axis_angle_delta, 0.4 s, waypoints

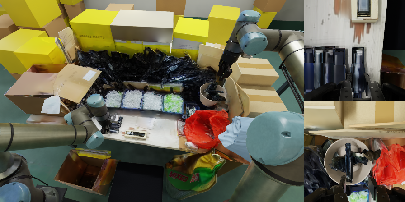R 658 -373 333, 0 0 -100, -100 0 0, 44. L 424 269 18, 0 0 -100, -100 0 0, 23. Camera 0 -55 864, 64 7 -77, 10 -99 0

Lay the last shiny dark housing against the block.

right position: 0.0 0.0 0.0; gripper: 4.3
left position: 0.0 0.0 1.2; rotation: -0.68 -0.74 0.00 0.1; gripper: 2.3
